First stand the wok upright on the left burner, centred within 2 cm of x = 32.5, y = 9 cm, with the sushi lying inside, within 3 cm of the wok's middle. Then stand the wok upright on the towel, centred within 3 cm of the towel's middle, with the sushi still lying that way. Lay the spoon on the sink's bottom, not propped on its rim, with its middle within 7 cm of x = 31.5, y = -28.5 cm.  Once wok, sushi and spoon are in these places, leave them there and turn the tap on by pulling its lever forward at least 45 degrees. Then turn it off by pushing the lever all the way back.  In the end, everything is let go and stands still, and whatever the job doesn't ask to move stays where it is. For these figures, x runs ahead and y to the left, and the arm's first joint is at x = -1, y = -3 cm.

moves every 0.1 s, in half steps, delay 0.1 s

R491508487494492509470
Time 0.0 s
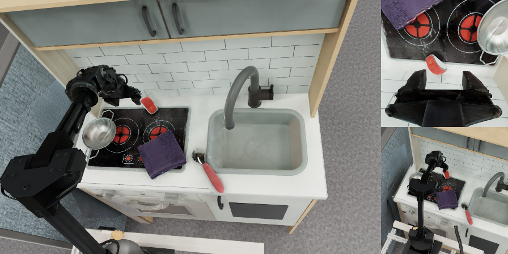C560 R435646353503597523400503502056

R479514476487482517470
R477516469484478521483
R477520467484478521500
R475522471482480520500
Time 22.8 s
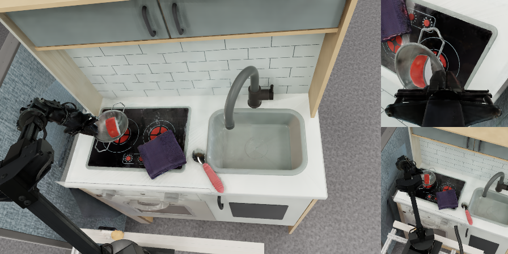C560 R410656339537592508410538478006

R559498472
R566502469
R563498473
R563498473
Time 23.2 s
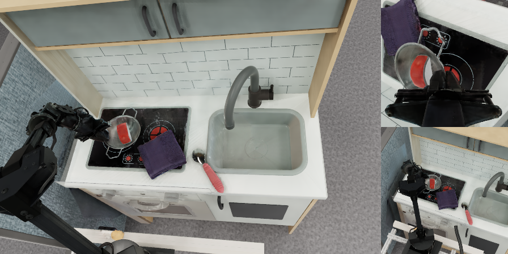C560 R422656332536593506409537479006

R566500469
R565500471
R562504475
R553510479
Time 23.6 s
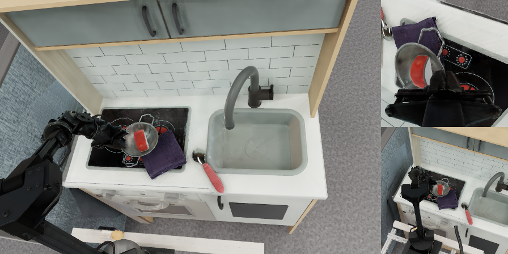C560 R434656326536593507409537479006

R544512480
R535510484
R523506491
R513510497
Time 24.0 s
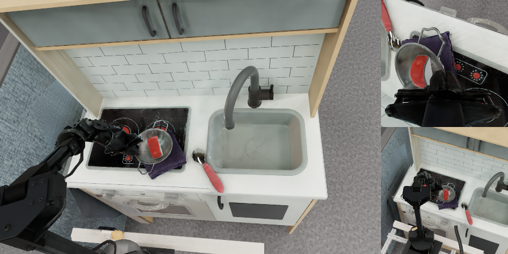C560 R441658322536593506409537480006

R509516498
R509520498
R507522496
R507520496
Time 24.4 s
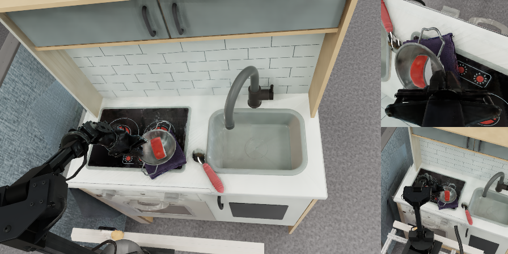C560 R442659323536593508409537479006

R507522498
R507522498
R503516497
R503514497
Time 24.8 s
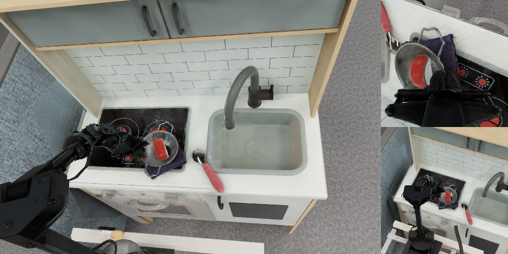C560 R443661322536593509409537479006

R500512498
R501512496
R503512497
R501512496
R500510498
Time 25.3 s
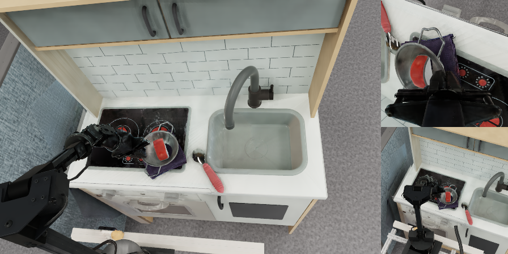C560 R443661323536593510410538479006

R501508496
R501506496
R500504498
R500504498
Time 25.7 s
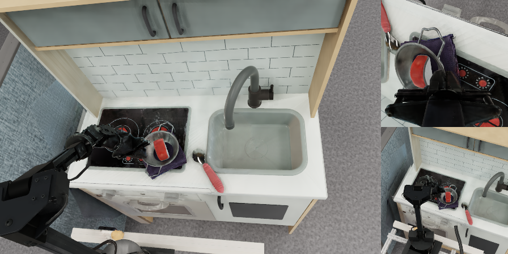C560 R443661323536593510410538479006

hold
hold
R500502498498500500514
R500502498498500500514
R500500498498500500510
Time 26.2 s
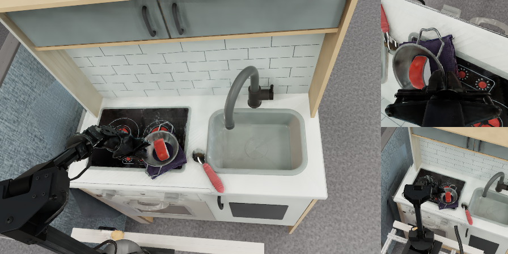C560 R443663322536593508410537478013

R497492503
R499492504
R499492504
R499494504
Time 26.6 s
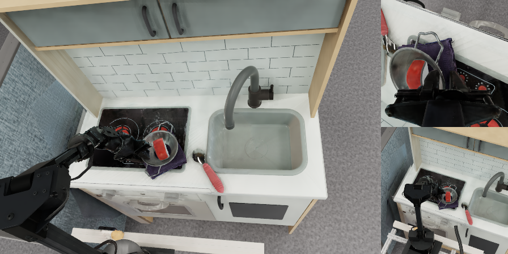C560 R444663321537593507410537478018

R492474498
R485450496
R492436482504496507517
R500434467505490514517
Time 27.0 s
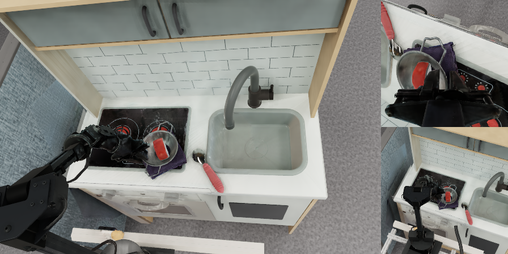C560 R443657320535593507410536477026

R522448456506490516509
R539468446504490516500
R545478447504494516500
R551480455506496516500
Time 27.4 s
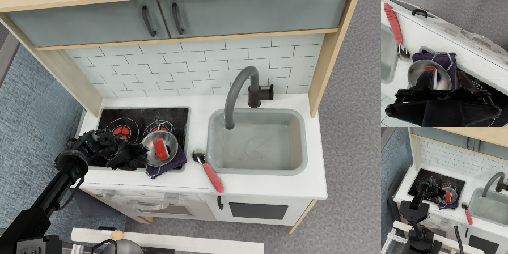C560 R447649310523597510409525467035

R559484457507496514500
R564486459507500514500
R543490476506506508500
R550504490504506507500
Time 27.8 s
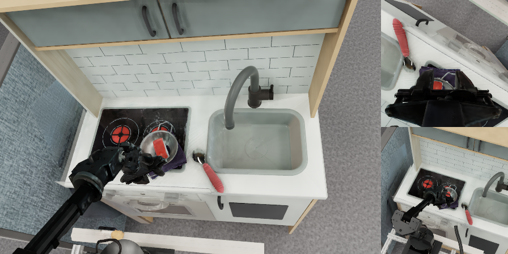C560 R456647303514598513409517461035

R560514499503494511500
R568518499501502513500
R568526507498502514500
R566528517501498513500
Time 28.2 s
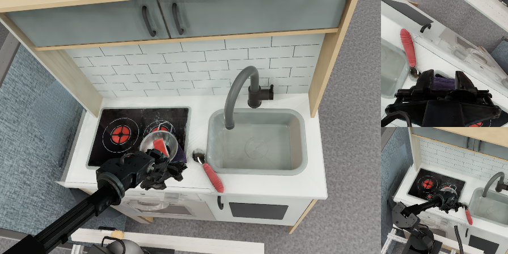C560 R467651302503599514411509455035

R560528515501498513500
R548524512501500511500
R541520510500502508500
R532516510500500508500
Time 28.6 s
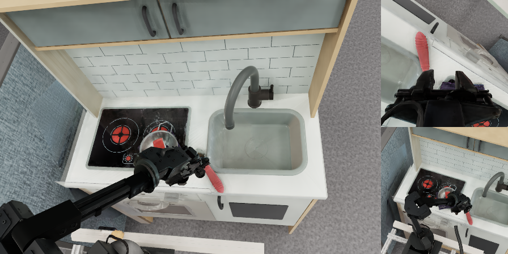C560 R476655304495599514412502453035

R526514511500498506500
R521512507
R517508506501498504500
R515506506
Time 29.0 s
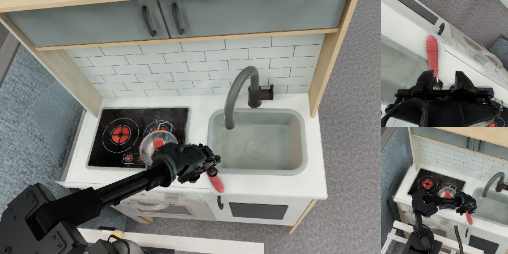C560 R480657306492599515413501451035

R515508506501500504500
R513508505
R513508505499498506500
R508506502
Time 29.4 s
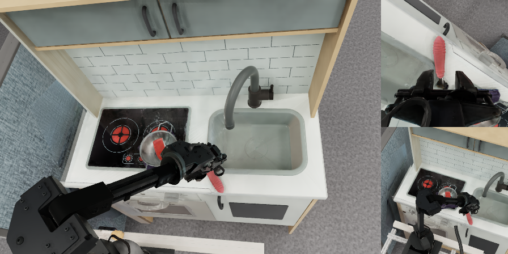C560 R483658307491598516413500450035

hold
hold
hold
R499520504
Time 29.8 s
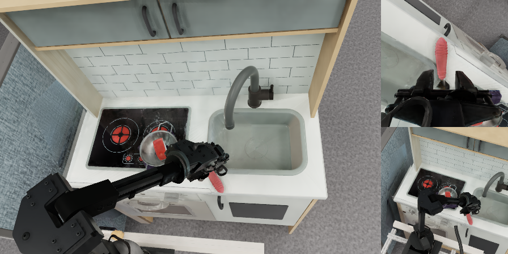C560 R484659307490598515413499450035

R499540506
R499558506
R496568507
R497554503
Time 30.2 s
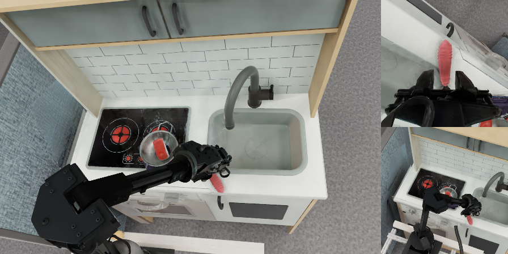C560 R485667309490598517413500451035

R494538500
R496520501500500498465
R496518501500500498465
R489516495497498505480
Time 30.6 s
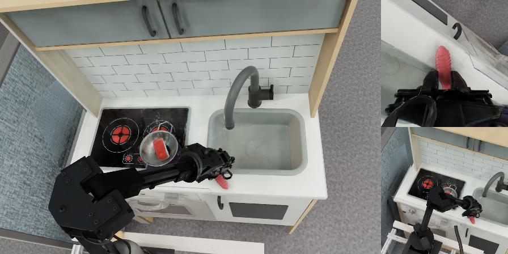C560 R487669310493598519414503450019

R489516495497502505482
R486516497497500505482
R487516495495502505482
R487498495495502505490
R489480495497502505490
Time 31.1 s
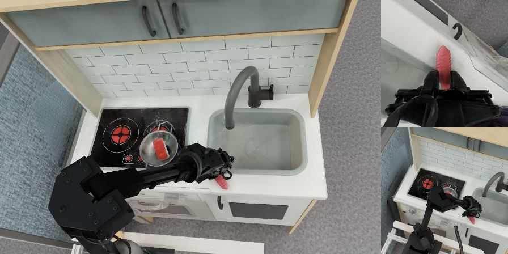C560 R487669310493598519413503450019

R490464498
R496450499
R501444502
R501448502
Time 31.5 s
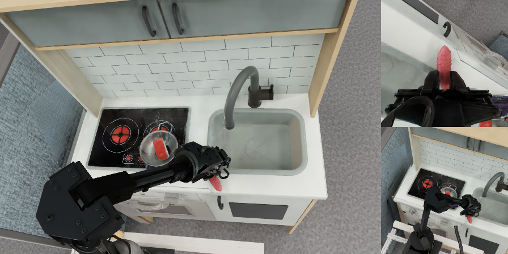C560 R483664308487598515412496452018

R501466502
R503482503
R502494500
R501494502
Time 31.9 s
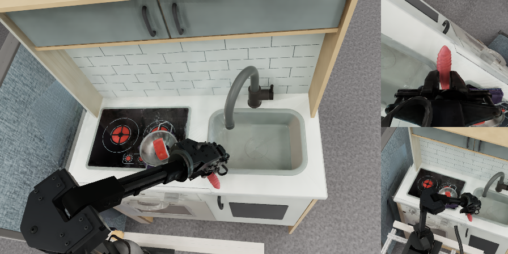C560 R483660308487598516412497452017

R502494500
R502494500
R500496502
hold
hold
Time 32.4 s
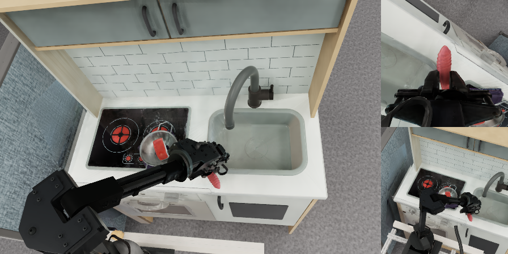C560 R484660308488598516413497452017

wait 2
R516506510498498501490
R535512524
R550526531496500501490
R555538529491500504490
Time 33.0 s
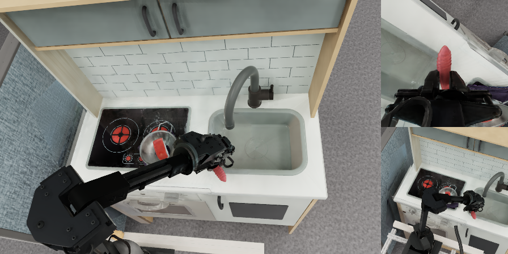C560 R489660314490598516414499449017

R551538526491500504490
R553532526493502504490
R557528529495504503490
R557524529
